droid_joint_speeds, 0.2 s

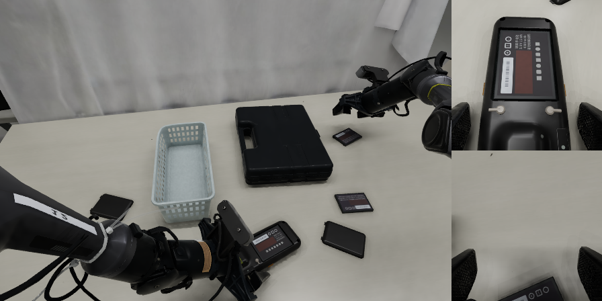R joints -23 151 -132 34 52 -40, 600 -457 61, 58 22 -78, 8 -97 -22, 81. L joints -59 121 -48 14 -26 -8, 214 -101 19, 30 -68 -67, -91 -41 1, 88. Camera -13 -37 516, 72 -6 -69, -9 -100 0

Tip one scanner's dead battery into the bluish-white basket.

[0.15, -0.14, 0.04, -0.64, 0.08, 1.12, 0.19, 0.00, 0.00, 0.01, 0.02, 0.01, -0.07, 0.12]
